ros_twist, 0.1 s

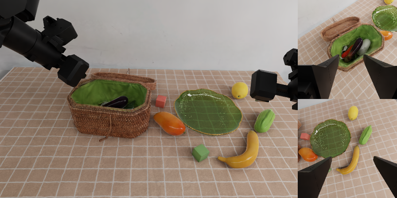R 333 -299 215, 53 -6 -85, -24 -97 -8, 86. L 427 213 239, 51 -36 -78, -64 -76 -6, 50. Camera -4 34 511, 76 -3 -65, -2 -100 3

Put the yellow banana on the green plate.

right_twist: {linear: {x: -0.032, y: -0.004, z: -0.205}, angular: {x: 0.24, y: 0.72, z: -0.61}}
right_gripper: {position: 0.065}
left_twist: {linear: {x: -0.099, y: 0.132, z: 0.105}, angular: {x: -0.23, y: -0.27, z: 0.99}}
left_gripper: {position: 0.051}
